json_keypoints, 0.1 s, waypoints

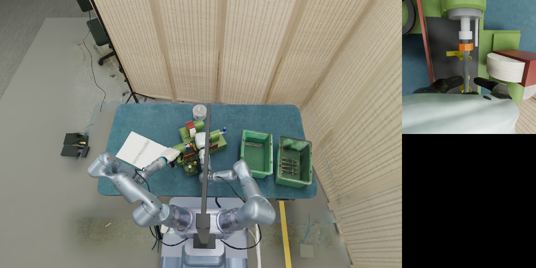R 495 51 135, 32 15 -94, 85 38 35, 17, tips 0 106 103, -20 123 130, -26 79 87, -42 75 79, -59 69 78. L 327 163 170, -19 -35 -92, 85 -53 2, 43, tips 3 87 123, 21 125 146, 30 69 105, 44 68 91, 58 62 77. Camera -152 -7 1407, 48 3 -88, 3 -100 -2
{"right": {"points": [456.4, 33.1, 246.9, 479.1, 43.6, 128.2, 510.4, 57.5, 141.0], "thumb": [-0.1, 105.5, 102.9], "index": [-20.2, 123.1, 130.5], "middle": [-26.0, 78.6, 86.8], "ring": [-41.6, 74.5, 78.7], "little": [-58.9, 69.0, 77.6]}, "left": {"points": [350.6, 205.2, 279.4, 353.8, 146.2, 170.3, 300.8, 179.4, 168.8], "thumb": [3.5, 86.9, 123.0], "index": [21.3, 125.2, 145.5], "middle": [29.7, 68.6, 105.2], "ring": [44.0, 68.0, 90.9], "little": [58.1, 62.1, 76.5]}}

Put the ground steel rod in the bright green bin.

{"right": {"points": [454.3, 37.9, 235.1, 474.0, 46.2, 115.0, 511.3, 62.9, 130.2], "thumb": [0.4, 106.1, 101.1], "index": [-20.0, 121.3, 129.9]}, "left": {"points": [351.5, 204.4, 279.6, 352.8, 146.4, 170.2, 301.7, 178.6, 169.3], "thumb": [3.7, 85.9, 124.0], "index": [21.3, 125.4, 145.5]}}
